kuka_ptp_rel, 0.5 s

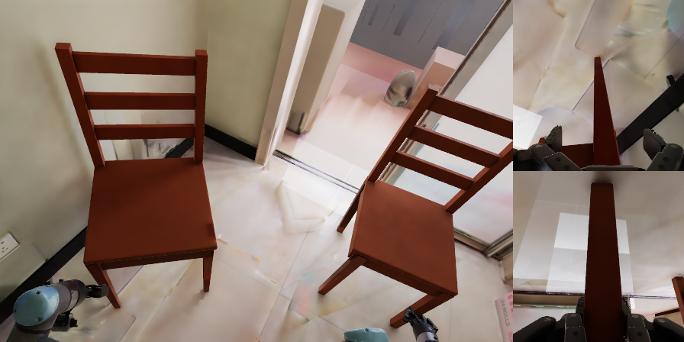R joints 4 -67 112 -173 -41 -45, 378 -905 189, 78 -33 -53, 39 92 0, 36. L joints 72 -126 113 -105 -83 -16, 379 353 409, 47 -2 -88, 1 100 -2, 87. Camera -10 8 1447, 66 -15 -74, -5 -99 16

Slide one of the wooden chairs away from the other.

R: PTP_REL {A1 -0.82, A2 -2.34, A3 4.61, A4 -3.70, A5 -1.06, A6 1.83}
R: GRIP(0.0)
L: GRIP(87.6)
